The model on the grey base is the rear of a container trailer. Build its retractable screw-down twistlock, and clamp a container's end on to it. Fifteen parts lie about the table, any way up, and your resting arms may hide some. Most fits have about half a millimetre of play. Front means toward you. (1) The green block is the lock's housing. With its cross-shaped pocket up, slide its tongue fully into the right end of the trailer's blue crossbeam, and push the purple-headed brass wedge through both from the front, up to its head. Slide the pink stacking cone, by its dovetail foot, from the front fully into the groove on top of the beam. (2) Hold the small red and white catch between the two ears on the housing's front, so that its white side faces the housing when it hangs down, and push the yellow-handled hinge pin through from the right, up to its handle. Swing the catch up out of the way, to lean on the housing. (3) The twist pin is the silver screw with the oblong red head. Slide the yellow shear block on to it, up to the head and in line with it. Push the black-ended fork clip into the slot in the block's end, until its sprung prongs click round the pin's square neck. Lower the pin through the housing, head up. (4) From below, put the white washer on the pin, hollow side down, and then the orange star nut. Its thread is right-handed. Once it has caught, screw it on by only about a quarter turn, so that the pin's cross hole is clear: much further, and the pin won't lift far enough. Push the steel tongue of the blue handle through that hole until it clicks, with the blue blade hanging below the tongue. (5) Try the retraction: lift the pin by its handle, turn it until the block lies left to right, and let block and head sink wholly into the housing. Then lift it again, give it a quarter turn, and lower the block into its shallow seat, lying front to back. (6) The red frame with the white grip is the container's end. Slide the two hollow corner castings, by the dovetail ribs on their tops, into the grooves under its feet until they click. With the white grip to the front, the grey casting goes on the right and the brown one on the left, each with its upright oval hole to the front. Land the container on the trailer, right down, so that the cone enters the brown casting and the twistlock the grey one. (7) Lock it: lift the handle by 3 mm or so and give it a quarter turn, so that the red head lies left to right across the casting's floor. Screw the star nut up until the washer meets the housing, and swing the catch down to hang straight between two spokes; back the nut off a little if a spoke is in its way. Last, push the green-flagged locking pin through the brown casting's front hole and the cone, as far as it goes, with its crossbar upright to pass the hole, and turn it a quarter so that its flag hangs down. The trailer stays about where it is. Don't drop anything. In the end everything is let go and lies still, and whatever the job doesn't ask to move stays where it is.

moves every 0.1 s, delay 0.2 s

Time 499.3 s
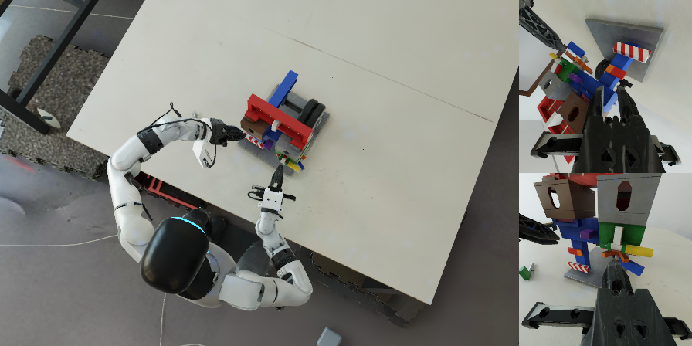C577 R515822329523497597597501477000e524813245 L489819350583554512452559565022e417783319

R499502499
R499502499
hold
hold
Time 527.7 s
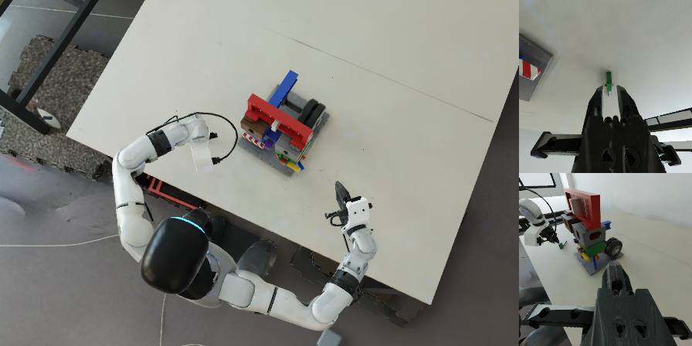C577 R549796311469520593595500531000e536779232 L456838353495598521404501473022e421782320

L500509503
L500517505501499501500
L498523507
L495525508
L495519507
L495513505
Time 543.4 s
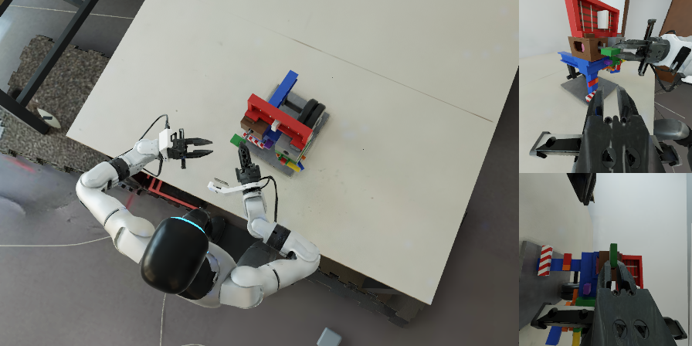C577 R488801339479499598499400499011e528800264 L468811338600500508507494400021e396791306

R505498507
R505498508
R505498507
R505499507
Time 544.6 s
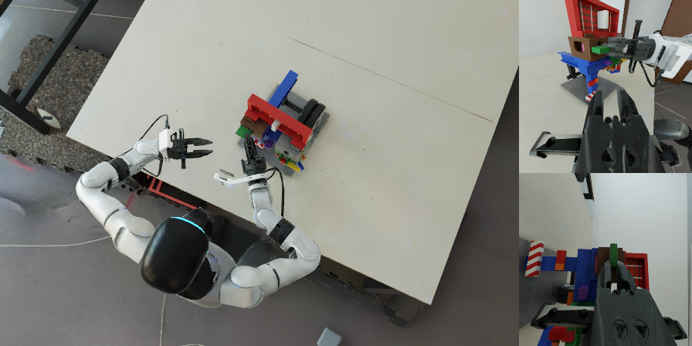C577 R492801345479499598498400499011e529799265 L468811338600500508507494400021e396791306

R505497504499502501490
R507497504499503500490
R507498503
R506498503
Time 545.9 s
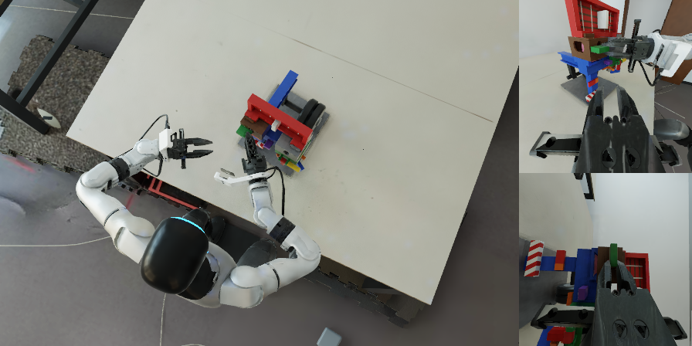C577 R492801345479500598499400500011e529799266 L468811338600500508507494400021e396791306

hold
hold
hold
R500500500496500493490
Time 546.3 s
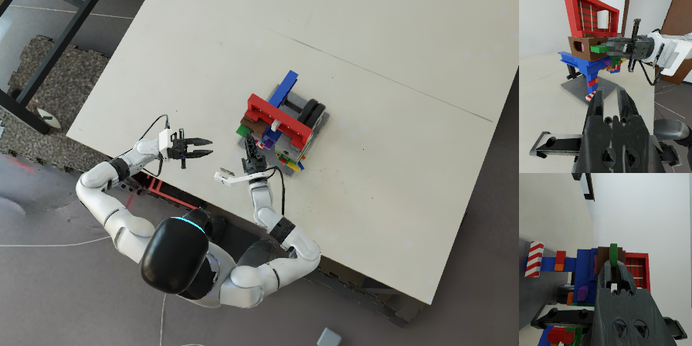C577 R492801345479500598500400500011e529797266 L468811338600500508507494400021e396791306

R499500500492500487490
R499502499490500483490
R499502499490500482490
R499502499490500482490
R499502499489500482490
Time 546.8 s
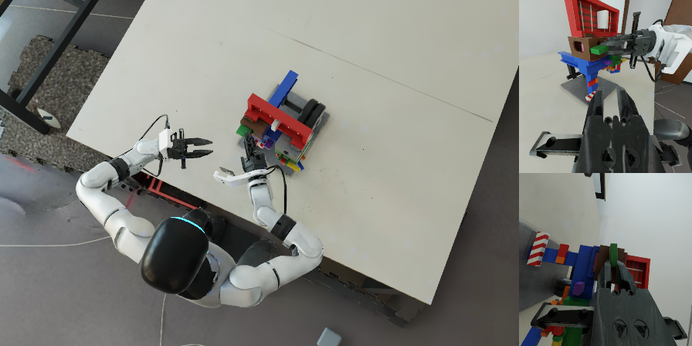C577 R492801345480515597483402512011e530792269 L468811338600500508507494400021e396791306

R499503499489500482490
R499503499489500481490
R499503499489500481490
R500503499489499481490
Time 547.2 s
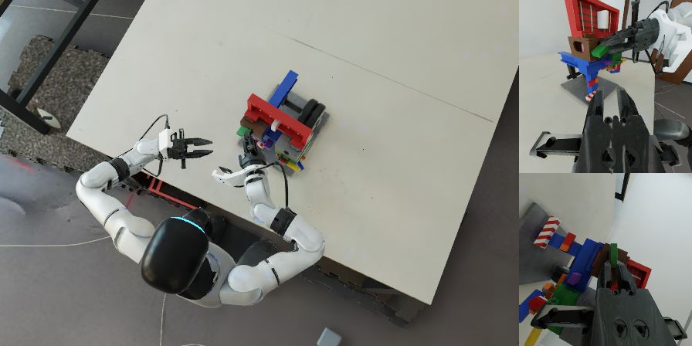C577 R492801345485531594465410524011e530785272 L468811338600500508507494400021e396791306

R501503500489499482490
R501503501489500482490
R501503501489500482490
R501503501489500482490
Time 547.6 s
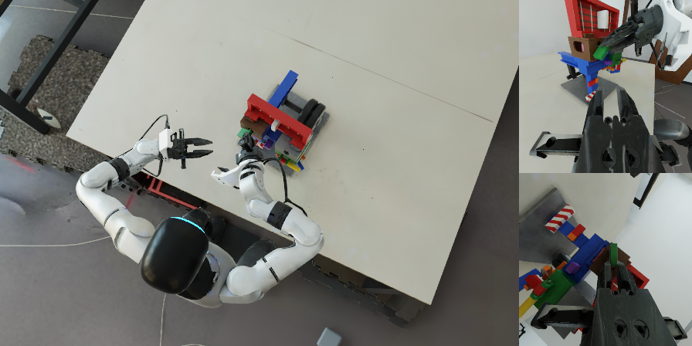C577 R492801345494548587443426537011e527776276 L468811338600500508507494400021e396791306

R501503501489500482490
R501503501489500482490
R502503501489500482490
R501503500488500482490
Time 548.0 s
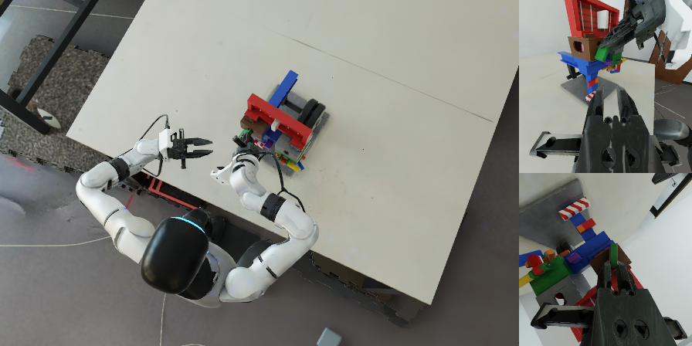C577 R492801345506560580429446546011e523769279 L468811338600500508507494400021e396791306

R501503500488500482490
R502503500488500482490
R502503501488499481490
R502503501488500481490
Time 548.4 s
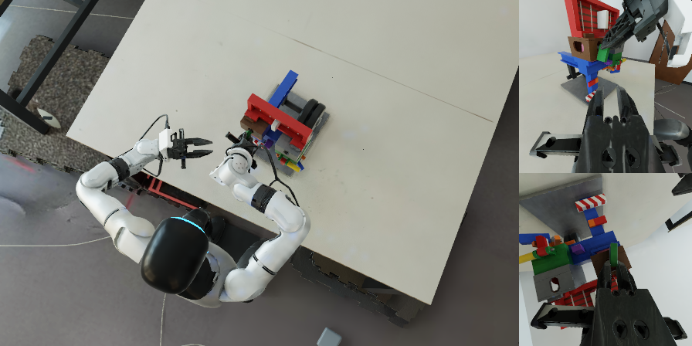C577 R492801344520567571420470552011e517764283 L468811338600500508507494400021e396791306

R503503501488500482490
R503503501488500482490
R502502501492500489490
R502502501497500495490
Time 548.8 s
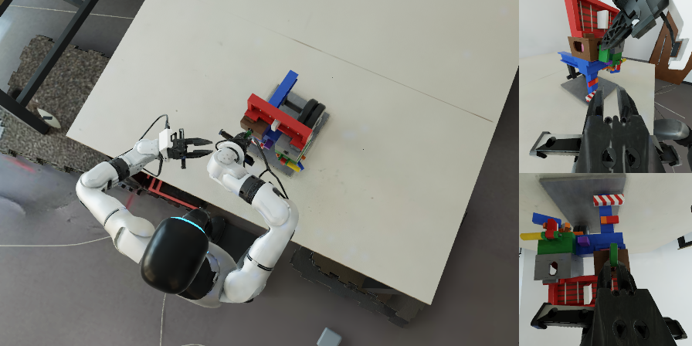C577 R493802344534570563416493554011e511761286 L468811338600500508507494400021e396791306

R502502501
R501502501
R501502501
R501502501
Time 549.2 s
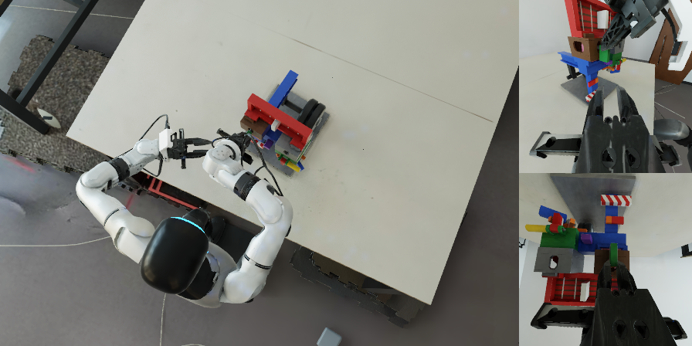C577 R493802344539570560416501554011e508760287 L468811338600500508507494400021e396791306

R501502501
R501502501
R501502501
hold
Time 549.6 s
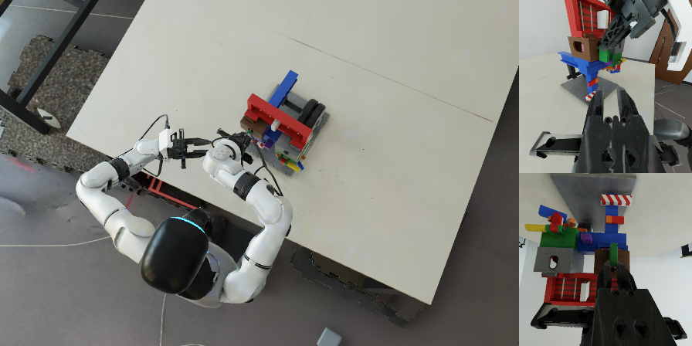C577 R493802344539570560416501554011e508760287 L468811338600500508507494400021e396791306

hold
hold
hold
R501500500
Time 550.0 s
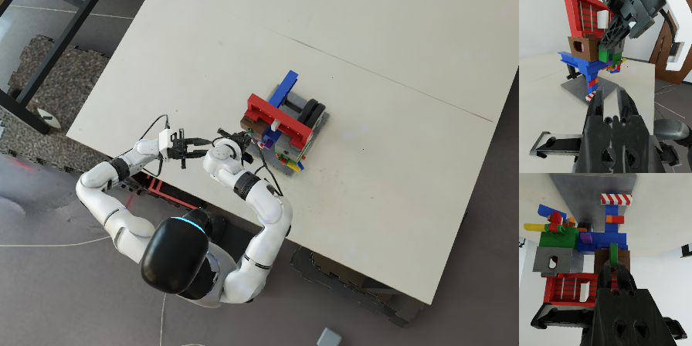C577 R493802344539570560416501554011e508760287 L468811338600500508507494400021e396791306

R502498501501501500490
R503497502
R504497503502501500490
R505497503
R505497503e497494498
R505497504e497493498
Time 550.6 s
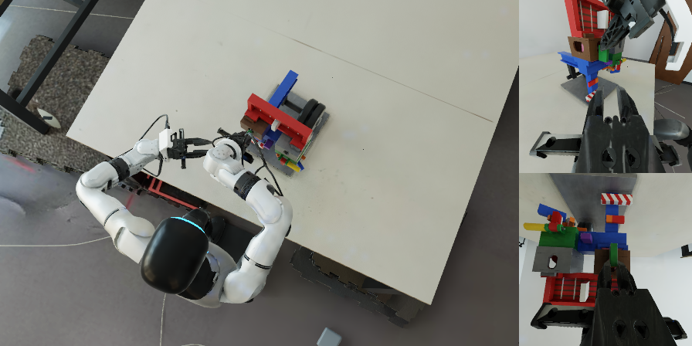C577 R493802345539570560415501553011e508760287 L468811338600500508507494400021e396791306

R505497504502502500490
R500500500500500500490
hold
R500499499
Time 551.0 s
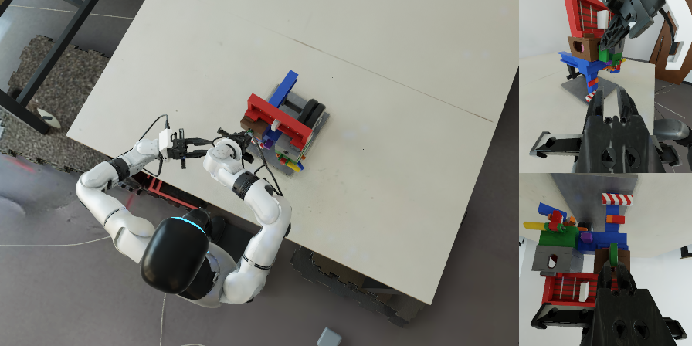C577 R493802345539570560415502553011e507758286 L468811338600500508507494400021e396791306

hold
hold
hold
hold
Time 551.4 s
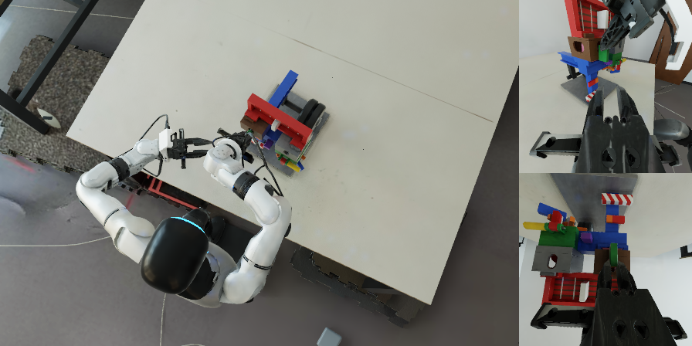C577 R493802345539570560415502553011e507758286 L468811338600500508507494400021e396791306

R500499500500500500514
R500499500500500500511
R501498500500501500508
R502498500
R499494496
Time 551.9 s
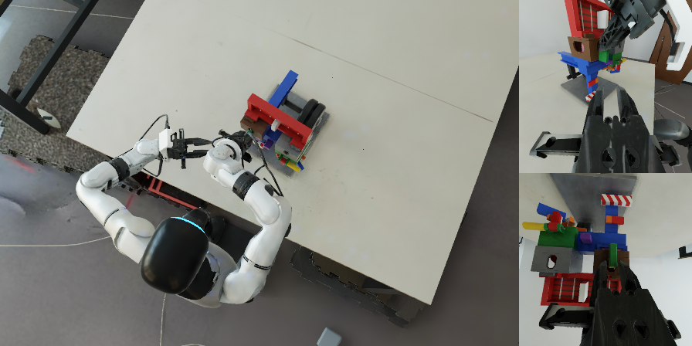C577 R493802344538570560414502552021e507758286 L468811338600500508507494400021e396791306

R496490492
R493487489
R493488488
R496492492
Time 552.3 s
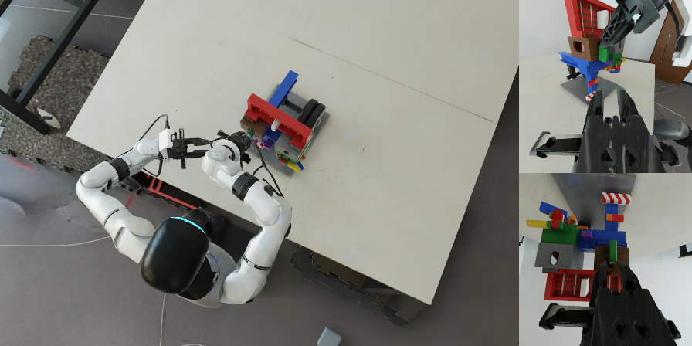C577 R492799343539570560415502552021e507757286 L468811338600500508507494400021e396791306

R499497496e498492496
Re498494497
R503502500
R503503500
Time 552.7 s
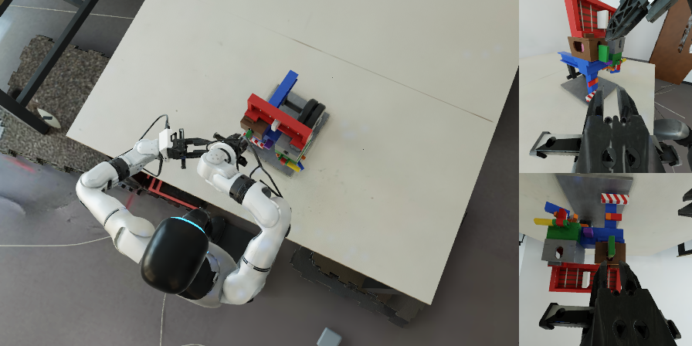C577 R490796341539569561415502552021e506754284 L468811338600500508507494400021e396791306

R502502500
R502501500
R502502500
hold
hold
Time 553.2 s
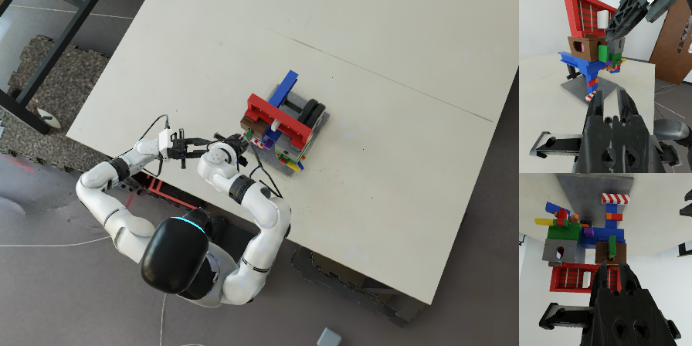C577 R491797341539570560415502553021e506753284 L468811338600500508507494400021e396791306

hold
hold
R498501498500500500479
R496503495500500500479
R495504493500500500492
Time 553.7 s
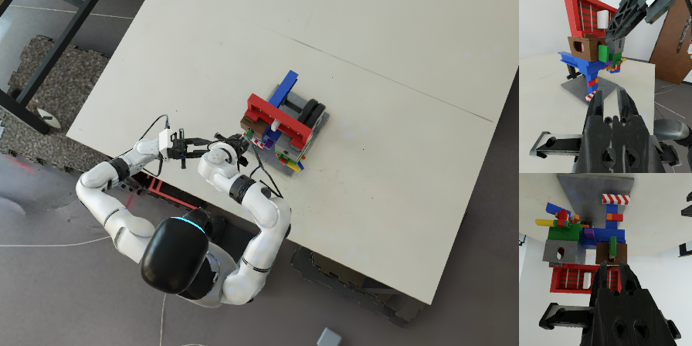C577 R491797341539570560415502553014e506754284 L468811338600500508507494400021e396791306

R494505493
R495506495
R497508497e494496500
R499509498e494496500
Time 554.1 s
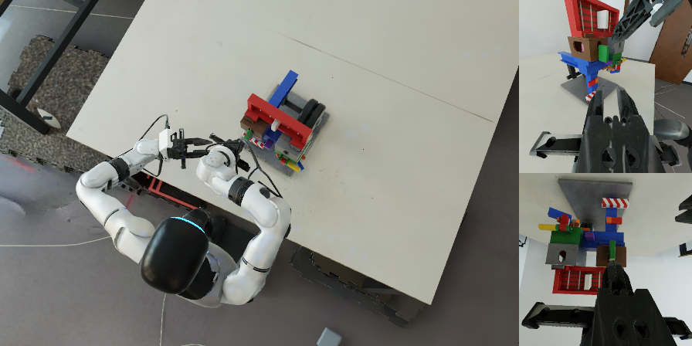C577 R489798339539570560415501553000e506753284 L468811338600500508507494400021e396791306

R500508500
R501507502
R500504502
R500502501
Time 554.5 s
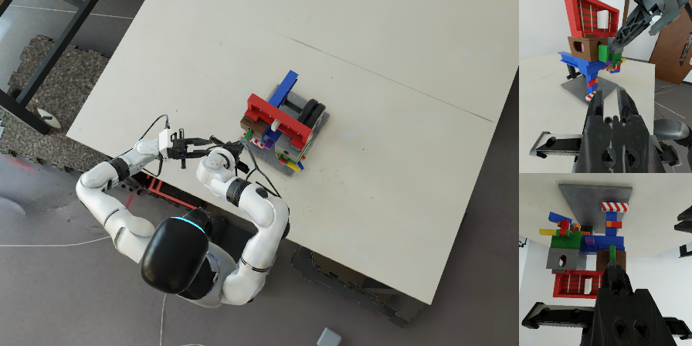C577 R489801338539570560415501553000e505753284 L468811338600500508507494400021e396791306

hold
hold
R500501502
R501500504
R502500504
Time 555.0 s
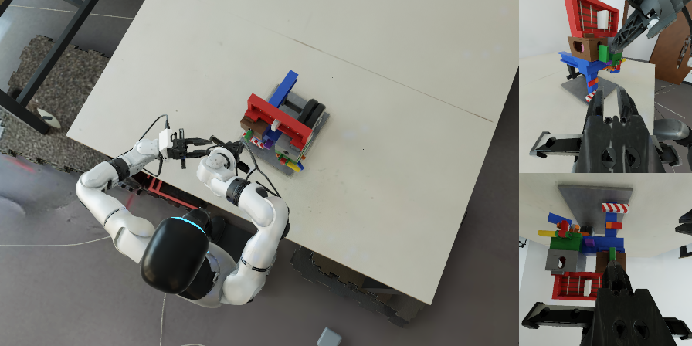C577 R490801339539570560416501554000e505753285 L468811338600500508507494400021e396791306

R503500504
R502501503
R502500503
R502499503
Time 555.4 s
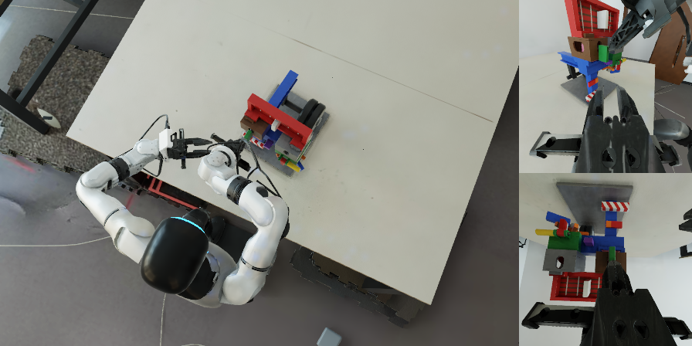C577 R490801340539570559416501554000e505754285 L468811338600500508507494400021e396791306

R502499503
R503498503502501500500
R500500500500500500500
hold
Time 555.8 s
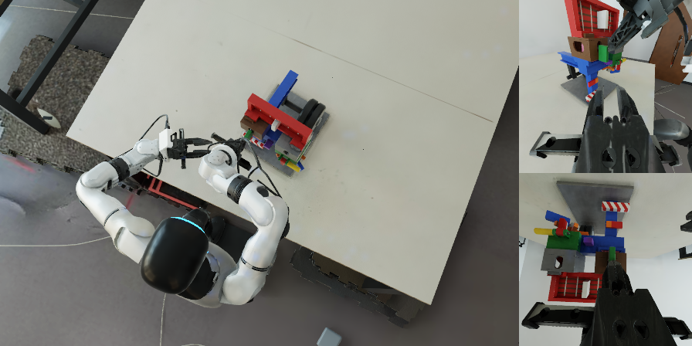C577 R490802341539571559415503553000e505754285 L468811338600500508507494400021e396791306

hold
hold
R498498496
R495497492
R494495490
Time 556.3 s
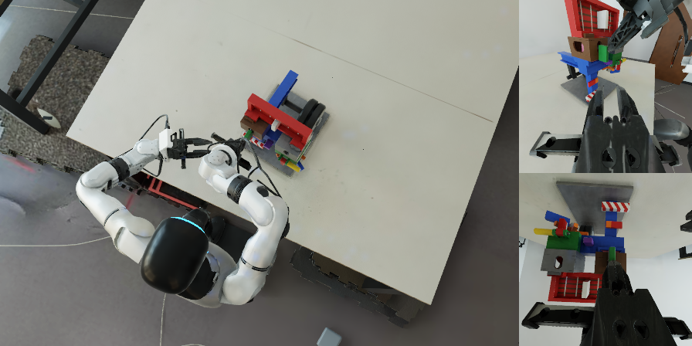C577 R490802340539571559415502553000e505754285 L468811338600500508507494400021e396791306

R495495494
R496495494
R495495494
R494495493
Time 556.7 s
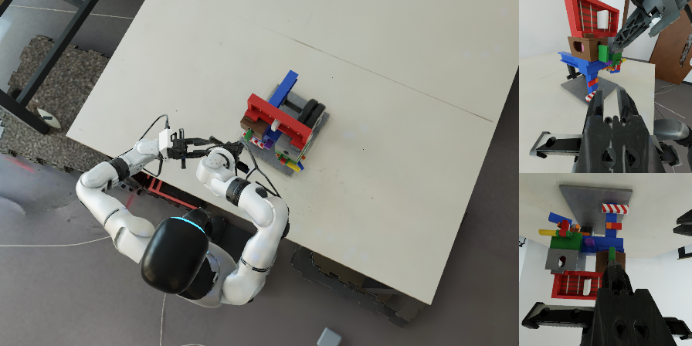C577 R489801338539571559415503553000e504753284 L468811338600500508507494400021e396791306

R494495493e494491496
R495496494e494490496
R498498496
R499502497
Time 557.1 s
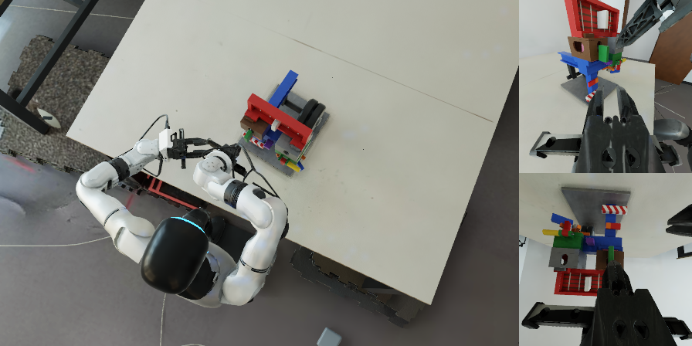C577 R487799336539570560415502553000e504751284 L468811338600500508507494400021e396791306

R499500499
hold
hold
R503500496501502506540
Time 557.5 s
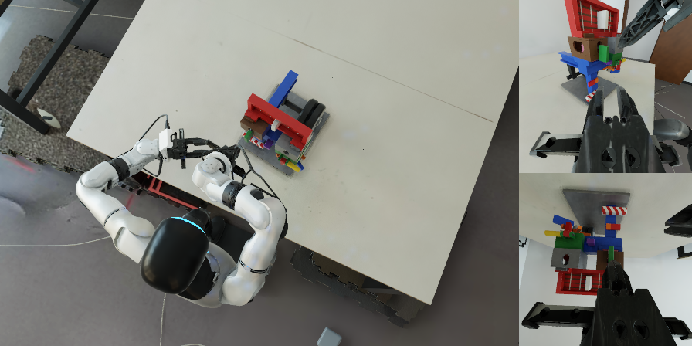C577 R487799335539571559415502553000e504750283 L468811338600500508507494400021e396791306

R508501492500505513540
R513502486500509522528
R514502483501511527509
R515501479503513530500
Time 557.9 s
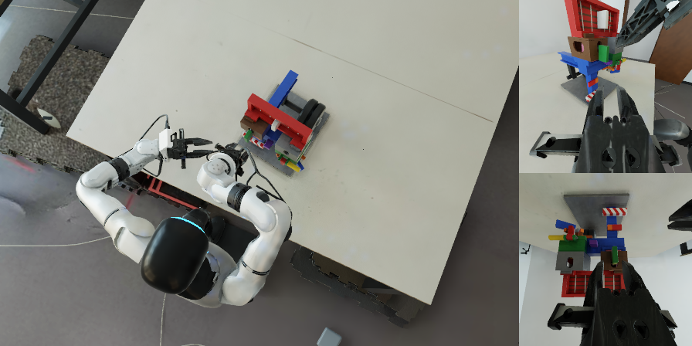C577 R490799334535574558418494557035e508750281 L468811338600500508507494400021e396791306

R515499477504513530500
R514498477505512526500
R511498479505511522500
R503499487504505513500
